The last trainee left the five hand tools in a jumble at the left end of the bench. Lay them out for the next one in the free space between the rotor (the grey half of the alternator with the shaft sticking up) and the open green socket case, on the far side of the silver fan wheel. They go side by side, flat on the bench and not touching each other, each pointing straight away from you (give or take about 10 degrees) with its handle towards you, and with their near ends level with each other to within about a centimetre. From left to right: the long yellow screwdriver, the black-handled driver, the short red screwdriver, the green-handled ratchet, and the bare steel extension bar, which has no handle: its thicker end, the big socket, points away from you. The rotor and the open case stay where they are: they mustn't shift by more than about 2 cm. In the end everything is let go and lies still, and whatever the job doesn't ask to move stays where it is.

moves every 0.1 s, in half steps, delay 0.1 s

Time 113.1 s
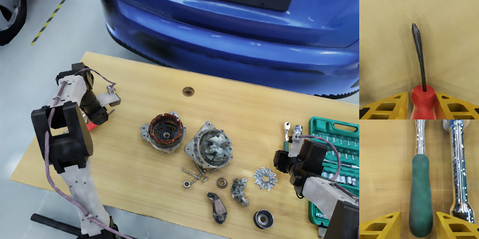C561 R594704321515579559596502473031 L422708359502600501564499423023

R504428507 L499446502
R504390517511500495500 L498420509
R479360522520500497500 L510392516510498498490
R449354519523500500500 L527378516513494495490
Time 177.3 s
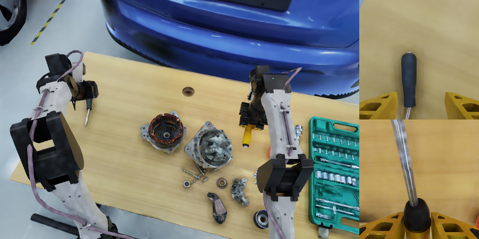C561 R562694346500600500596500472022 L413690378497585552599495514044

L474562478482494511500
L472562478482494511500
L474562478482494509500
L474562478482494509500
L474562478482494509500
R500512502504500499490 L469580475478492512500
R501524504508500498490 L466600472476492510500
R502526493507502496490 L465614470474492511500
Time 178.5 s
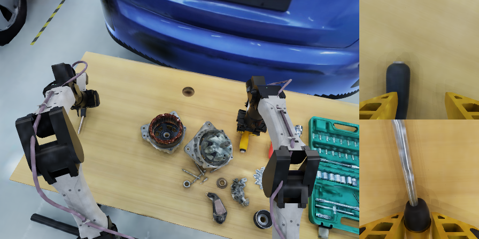C561 R563705346502600503596499471022 L411704375495589545599498516044

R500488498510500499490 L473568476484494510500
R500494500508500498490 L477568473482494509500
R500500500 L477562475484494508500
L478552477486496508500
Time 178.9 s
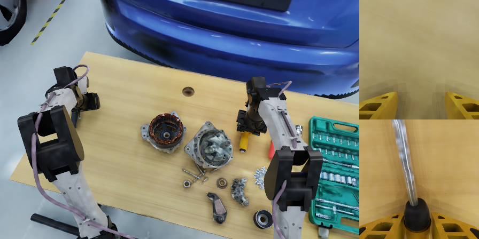C561 R563705346502600506596500471022 L410708375494590543599499517044

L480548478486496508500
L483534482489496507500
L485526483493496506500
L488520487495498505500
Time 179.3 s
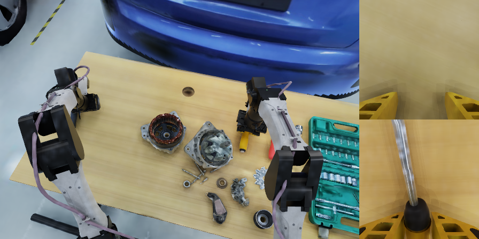C561 R563705346502600506596500471022 L409709374493590542599499517044

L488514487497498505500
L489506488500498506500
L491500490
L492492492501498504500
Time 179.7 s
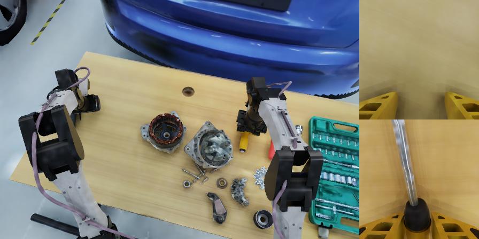C561 R563705346502600506596500471022 L409710374493590543599499517044

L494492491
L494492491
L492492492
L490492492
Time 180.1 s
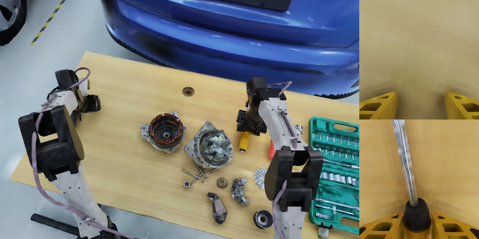C561 R563705346502600506596500471022 L410710374494590544599499517044

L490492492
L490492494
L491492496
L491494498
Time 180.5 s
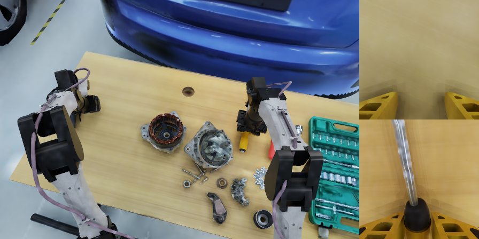C561 R563705346502600506596500471022 L410710373493590544599499517044

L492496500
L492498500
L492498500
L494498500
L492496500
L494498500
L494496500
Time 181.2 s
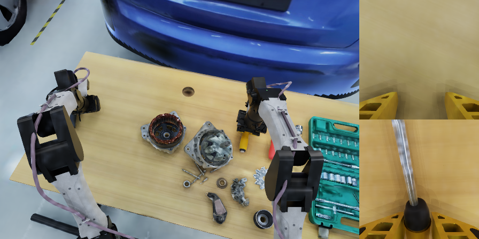C561 R563705346502600507596500471022 L410710373493590544599499517044

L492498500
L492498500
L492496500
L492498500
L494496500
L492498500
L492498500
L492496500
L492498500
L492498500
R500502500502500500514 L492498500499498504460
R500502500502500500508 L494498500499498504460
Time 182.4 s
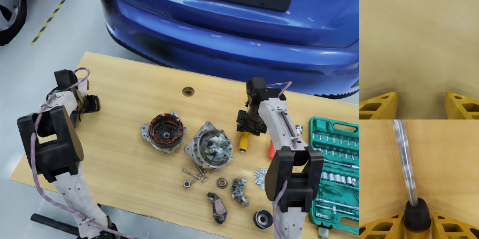C561 R563705347502600507596500471023 L410710373493590544599499517020

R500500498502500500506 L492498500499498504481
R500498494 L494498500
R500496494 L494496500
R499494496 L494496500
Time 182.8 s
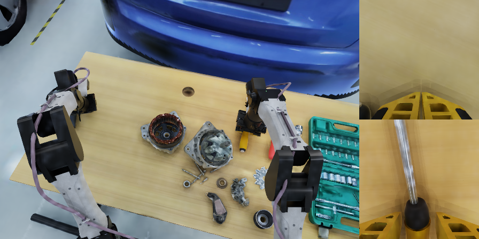C561 R563706347503600508596500470030 L410710373493590544599499517000

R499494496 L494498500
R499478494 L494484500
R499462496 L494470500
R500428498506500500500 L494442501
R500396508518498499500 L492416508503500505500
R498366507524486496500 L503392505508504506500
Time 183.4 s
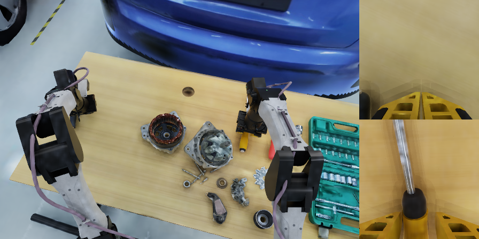C561 R563704345503600506596499470030 L411708371495592540599498517000

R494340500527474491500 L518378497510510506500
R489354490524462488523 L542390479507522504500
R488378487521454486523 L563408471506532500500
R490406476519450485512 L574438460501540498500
